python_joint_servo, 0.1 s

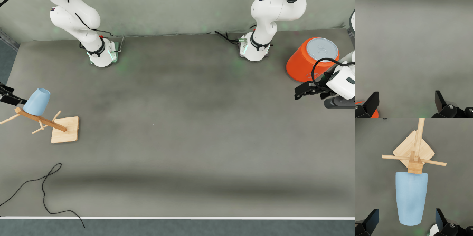R joints -8 -3 -10 -104 2 91 21, 479 -658 395, -14 10 -99, -61 -79 1, 89. L joints -6 0 2 -94 -1 91 -3, 542 489 440, -5 -2 -100, 0 -100 2, 89. Camera 820 42 1047, -33 -4 -94, 1 100 -5
right.servo_j([-0.142, -0.057, -0.180, -1.822, 0.042, 1.596, 0.364])
right.gripper.move(0.089)
left.servo_j([-0.102, -0.003, 0.040, -1.636, -0.018, 1.580, -0.056])
left.gripper.move(0.089)

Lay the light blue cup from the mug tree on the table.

right.servo_j([-0.147, -0.054, -0.185, -1.833, 0.055, 1.610, 0.389])
